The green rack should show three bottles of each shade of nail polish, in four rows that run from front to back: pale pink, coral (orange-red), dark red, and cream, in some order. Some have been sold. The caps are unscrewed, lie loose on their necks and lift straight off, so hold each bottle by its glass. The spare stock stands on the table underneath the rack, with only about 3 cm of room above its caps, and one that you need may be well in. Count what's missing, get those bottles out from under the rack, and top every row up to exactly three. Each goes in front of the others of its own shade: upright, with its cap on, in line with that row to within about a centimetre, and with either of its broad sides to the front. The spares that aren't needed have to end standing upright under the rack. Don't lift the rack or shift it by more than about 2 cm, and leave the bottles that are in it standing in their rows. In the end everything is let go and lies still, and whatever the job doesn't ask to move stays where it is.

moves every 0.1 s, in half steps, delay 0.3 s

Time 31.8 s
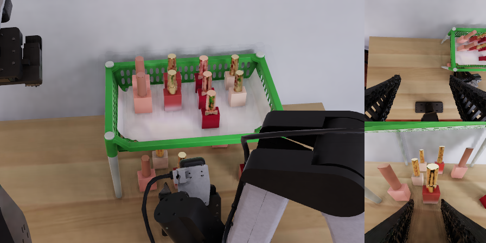C545 R499681386480533592598503520052 L438614379499588547600497508094

R499504512499500496500
R501504513
R503504513499500498500
R500502515
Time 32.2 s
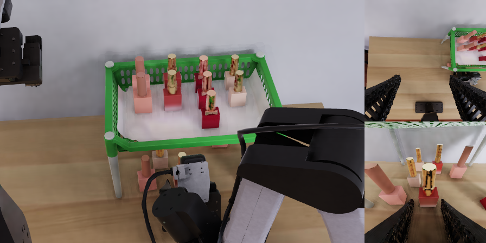C545 R500681388483533593598502517052 L438614379499588547600497508094

R496500509
R495500505
hold
hold
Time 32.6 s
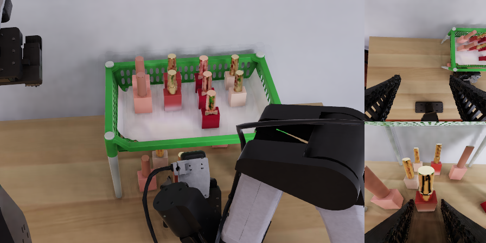C545 R500682391484534593599501516052 L438614379499588547600497508094

hold
hold
R498500499500500500472
R500500500500500500472
R500500500500502500485
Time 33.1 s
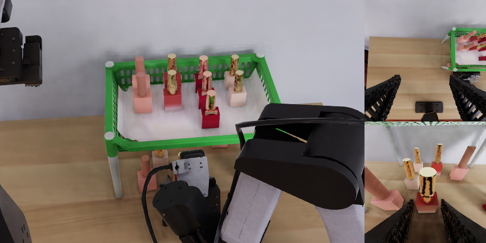C545 R500682391484534593599501517052 L438614379499588547600497508094

R500500500500502500493
R500500500500502500493
R502500499500502500493
R518502488501504496504
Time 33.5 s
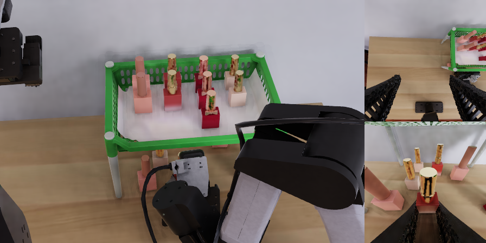C545 R500682391484534593599502517032 L438614379499588547600497508094

R530504479500508494500
R537502470500510492490
R543500464500512492490
R544496443500510492504
R548492428500510492500
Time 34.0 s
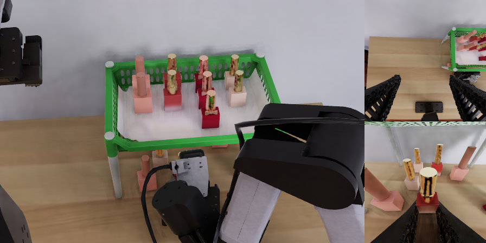C545 R500682391485534593599501516032 L438614379499588547600497508094

R544488421502508494500
R537484429505508497500
R535486445504510499500
R532492457505510497500
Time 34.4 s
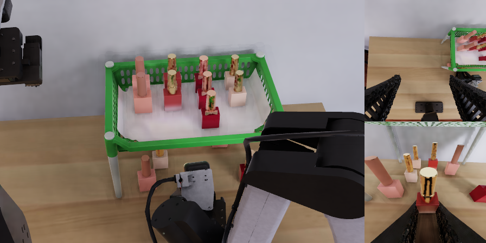C545 R503682383486534593599499515031 L438614379499588547600497508094

R530498464503508497500
R527498470503504497500
R523496475
R519494484502502499500
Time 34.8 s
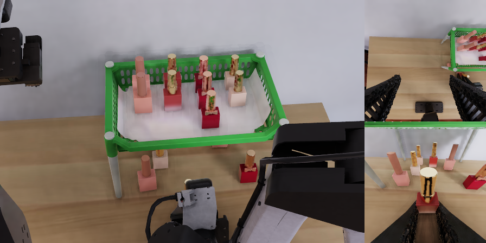C545 R503681374486534593599500515031 L438614379499588547600497508094

R515494491
R510496494502502501500
R505498495502500501500
R505498497
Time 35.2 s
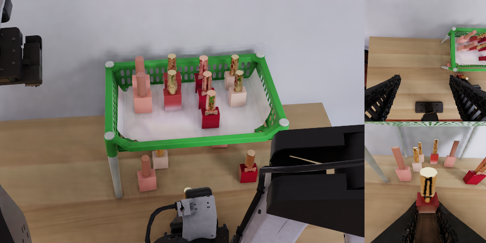C545 R503682371485535593599500516031 L438614379499588547600497508094

R505498497
R505498495
R507500496
R507500496
R507500496
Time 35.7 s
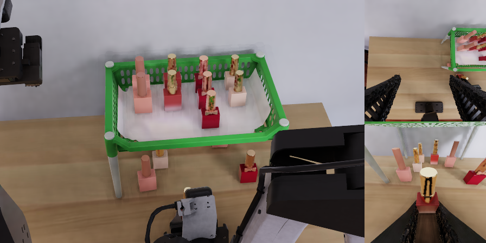C545 R502682371484534593599501516031 L438614379499588547600497508094

R507500496
R507500496
R507500498
R506498502
R504498501
R504498501
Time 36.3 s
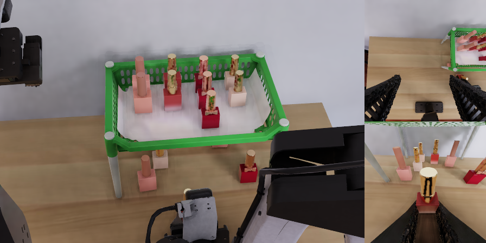C545 R503682371484534593599501517031 L438614379499588547600497508094

hold
hold
hold
hold
R500500500500500500524
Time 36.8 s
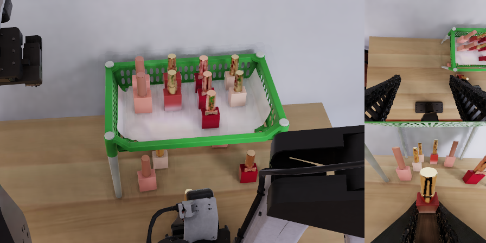C545 R503682371484534593599500517031 L438614379499588547600497508094

R500500500500500500524
R500500500500500500515
hold
hold
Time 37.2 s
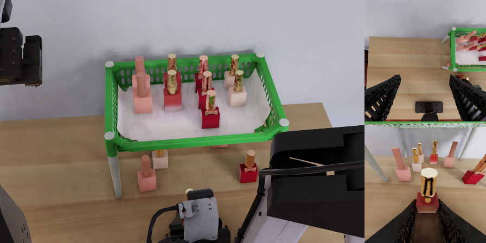C545 R503682371485534593599500516054 L438614379499588547600497508094

hold
R497508497483496495500
R493514494467494491500
R494512492457494491500
R492510492454494494500
R501512490453496492500
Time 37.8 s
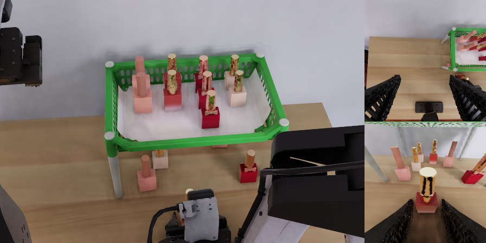C545 R504682370485537591598499517054 L438614379499588547600497508094

R506516487453496490500
R503510488453496490500
R501506488455498492500
R501504488455498492500
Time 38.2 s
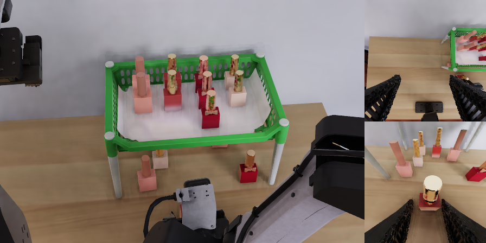C545 R503681370484551584598501518054 L438614379499588547600497508094

R502502484455498492500
R502502486456496493500
R502500486456496493500
R500496494470498494500
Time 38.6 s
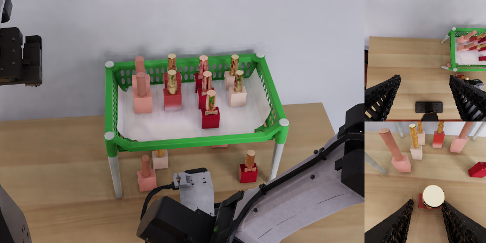C545 R503682369486566574598501518054 L438614379499588547600497508094

R498492499482500497500
R498492501490502499500
R497492503492502500500
R495490505493502502500
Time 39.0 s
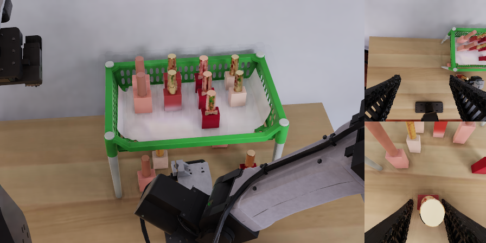C545 R503682369489576564598500518054 L438614379499588547600497508094

R493492502493500502500
R493492502493500502500
R493492502493500502500
R493492502493500502500
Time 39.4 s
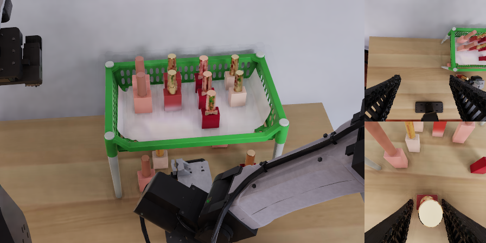C545 R504682369490577563599499517054 L438614379499588547600497508094

R494494500
R496496499
hold
hold
hold
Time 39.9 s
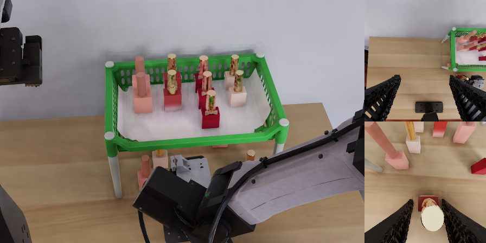C545 R503681370489578561599501517054 L438614379499588547600497508094

hold
R498496501
R499496502
hold
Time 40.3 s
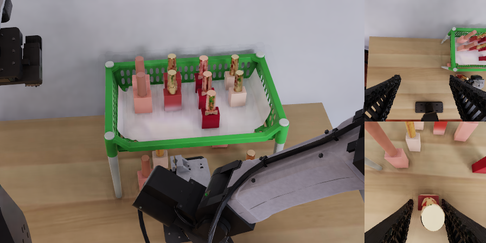C545 R503681369489579560599500517054 L438614379499588547600497508094

hold
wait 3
R500502500500500500470
R500500500500500500470
R500500500500500500484
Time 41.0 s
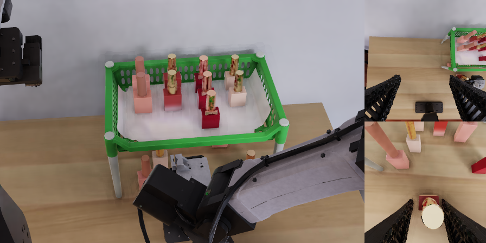C545 R503681369489579560599501517054 L438614379499588547600497508094

R500502500500500500494
R500502500500500500494
R500502500500500500494
R500502500500500500504
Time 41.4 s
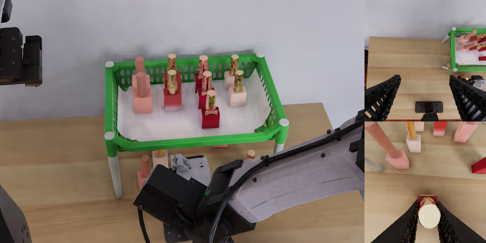C545 R503681369489579560599501517031 L438614379499588547600497508094

hold
R500498500
R500496500
R500484500
R500474500
R500442500
R500418500
R517398498498504491500
R536396495495508480500
R544406497493510473500
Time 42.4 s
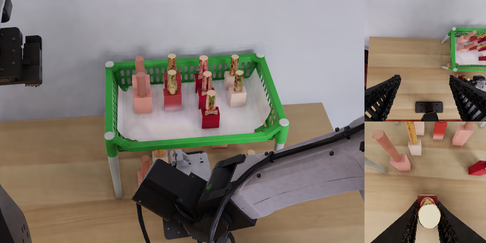C545 R502676370488579561599502517031 L438614379499588547600497508094

R545414502494510469500
R530416510492508475500
R513412520492502481500
R495424550495500488500
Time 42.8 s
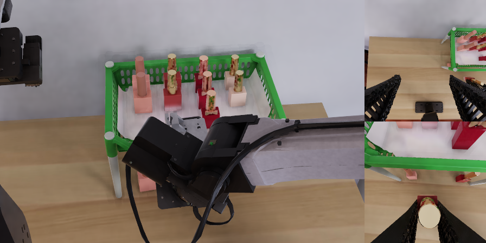C545 R501658371490579560599501516031 L438614379499588547600497508094

R483444574496496491500
R479478581496496493500
R473498580497494495500
R468508574500492500500
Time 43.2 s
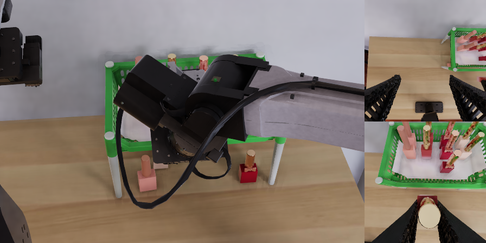C545 R500639377491579561599501512031 L438614379499588547600497508094

R464508557501492502500
R466522559503494505500
R467536562503496503500
R472542559
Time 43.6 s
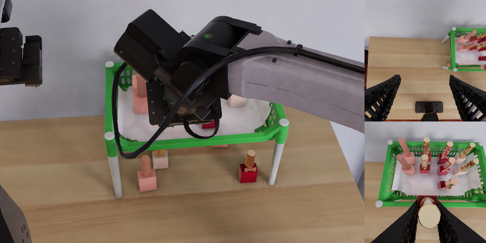C545 R499636391494579560599500511031 L438614379499588547600497508094

R475548547503500505500
R475548533504500507500
R478544521502500507500
R484550512
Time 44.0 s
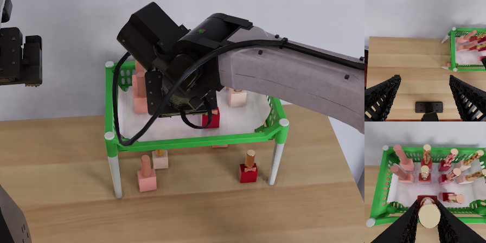C545 R498640399493579561599500511031 L438614379499588547600497508094

R485548509
R488550505
R488546505
R488540505
